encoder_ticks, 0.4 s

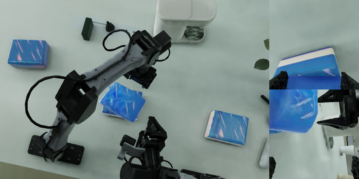R joints 91 72 34 -20 60 -17, 143 -26 145, 87 27 -42, 48 -18 86, 94. L joints -36 126 110 -85 4 -17, 303 46 95, -19 6 -98, -32 -95 1, 66. Camera 57 -2 1072, 21 5 -98, 22 -98 0
3087,2872,2434,1825,2730,1853,94,1638,3487,3304,1086,2093,1849,66

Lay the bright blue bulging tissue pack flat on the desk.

3158,3095,2455,2053,2865,1738,94,1638,3488,3307,1078,2093,1849,66
